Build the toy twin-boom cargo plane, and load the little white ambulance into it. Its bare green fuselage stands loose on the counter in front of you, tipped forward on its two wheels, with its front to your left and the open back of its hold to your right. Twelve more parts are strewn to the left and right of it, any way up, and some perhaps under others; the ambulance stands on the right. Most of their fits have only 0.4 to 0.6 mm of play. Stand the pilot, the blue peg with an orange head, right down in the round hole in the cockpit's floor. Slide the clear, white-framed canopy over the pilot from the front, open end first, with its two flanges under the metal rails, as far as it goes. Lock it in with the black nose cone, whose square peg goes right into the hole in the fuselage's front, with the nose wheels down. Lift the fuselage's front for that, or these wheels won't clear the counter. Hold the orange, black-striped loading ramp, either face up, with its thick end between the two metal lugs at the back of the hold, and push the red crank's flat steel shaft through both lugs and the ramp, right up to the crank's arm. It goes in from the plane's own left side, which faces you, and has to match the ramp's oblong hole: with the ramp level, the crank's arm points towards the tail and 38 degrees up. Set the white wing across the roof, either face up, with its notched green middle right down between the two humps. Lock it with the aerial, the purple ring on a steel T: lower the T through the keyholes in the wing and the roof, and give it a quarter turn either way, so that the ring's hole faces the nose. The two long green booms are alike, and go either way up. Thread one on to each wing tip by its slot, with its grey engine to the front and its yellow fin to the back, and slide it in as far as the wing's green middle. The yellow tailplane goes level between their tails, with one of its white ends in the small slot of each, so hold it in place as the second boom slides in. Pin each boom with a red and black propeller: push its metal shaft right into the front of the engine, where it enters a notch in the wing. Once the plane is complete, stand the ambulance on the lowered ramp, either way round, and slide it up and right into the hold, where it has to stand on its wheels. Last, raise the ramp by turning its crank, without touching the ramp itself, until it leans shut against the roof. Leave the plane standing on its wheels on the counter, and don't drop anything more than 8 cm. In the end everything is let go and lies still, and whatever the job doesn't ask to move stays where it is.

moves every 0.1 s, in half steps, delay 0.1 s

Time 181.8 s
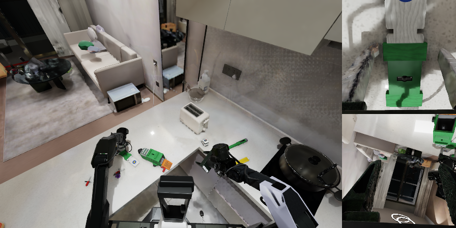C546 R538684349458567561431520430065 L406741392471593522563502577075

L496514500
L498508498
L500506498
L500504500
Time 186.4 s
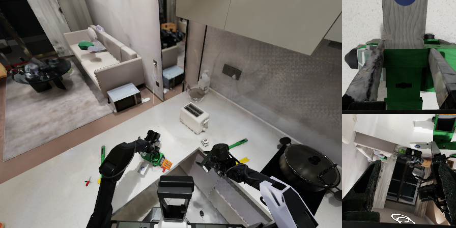C546 R538684349458567561431520430065 L469719384506587549590516460053

L514478507508502496490
L510482505506500496490
L504486504
L502490502
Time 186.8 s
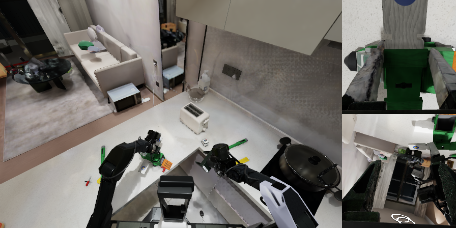C546 R538684349458567561431520430065 L471718384508586550590515459053

L502494502
hold
hold
hold
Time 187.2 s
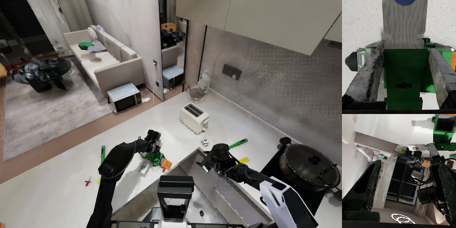C546 R538684349458567561431520430065 L471717384508586551590515459053

hold
L500500502502500502490
L500502504504498504490
L500508502
L500514498
L496520498
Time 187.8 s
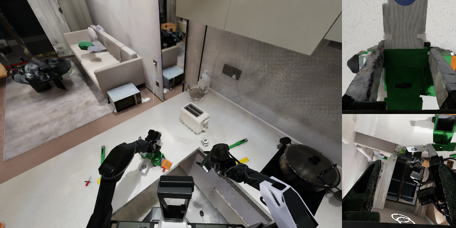C546 R538684349458567561431520430065 L471716385508584553590517461053

L496522498
L496522500
L496524498
L500518500
